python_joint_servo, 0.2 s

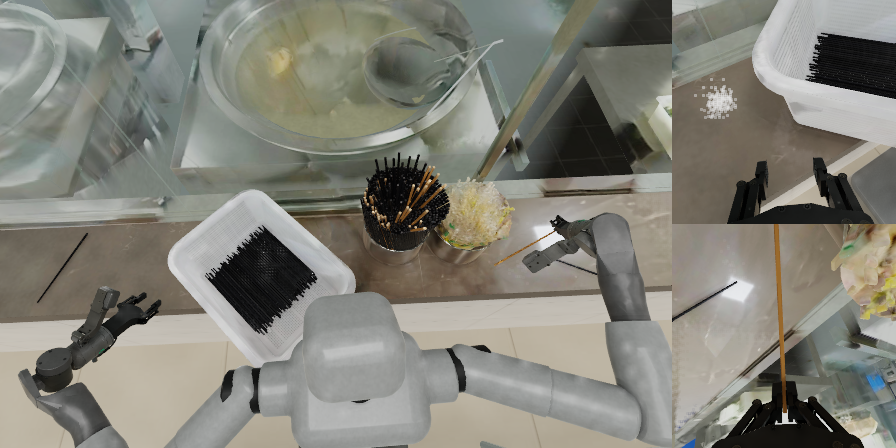R joints 54 117 -45 -104 -14 -34 64, 322 -597 265, 43 -31 -84, 79 58 19, 4. L joints 74 48 -84 -96 -46 21 -72, 260 545 174, 71 -38 -59, -47 -88 -1, 44. Camera -27 30 1112, 45 -2 -89, -9 -100 -2
right.servo_j([0.943, 2.048, -0.786, -1.821, -0.241, -0.592, 1.110])
right.gripper.move(0.004)
left.servo_j([1.298, 0.836, -1.460, -1.679, -0.797, 0.368, -1.254])
left.gripper.move(0.044)

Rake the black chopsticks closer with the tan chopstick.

right.servo_j([0.932, 2.055, -0.775, -1.829, -0.113, -0.781, 1.113])
right.gripper.move(0.000)
left.servo_j([1.295, 0.835, -1.459, -1.679, -0.796, 0.369, -1.255])
